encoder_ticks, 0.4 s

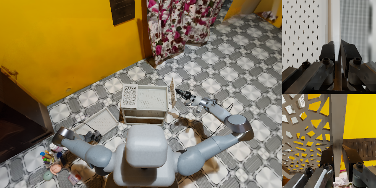R joints 61 30 -139 83 -20 37 62, 556 -267 563, 53 85 0, 0 0 100, 14. L joints 6 -29 111 -65 -69 -31 13, 328 410 38, 37 -44 -82, -77 -64 0, 9. Camera -104 22 1591, 52 -1 -86, 1 -100 1
2739,2393,471,2996,1820,2473,2755,14,2113,1715,3306,1308,1259,1698,2201,9

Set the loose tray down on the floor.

2748,2422,443,3007,1839,2455,2772,0,2145,1700,3279,1336,1255,1693,2208,0
